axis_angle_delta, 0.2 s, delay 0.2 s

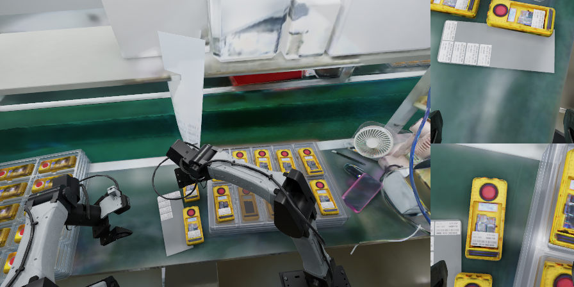R 352 39 153, 47 9 -88, 22 -98 1, 94. L 206 267 167, 19 -58 -79, -95 -32 1, 94. Camera -104 -10 847, 65 -4 -76, -9 -100 -3

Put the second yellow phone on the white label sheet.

done
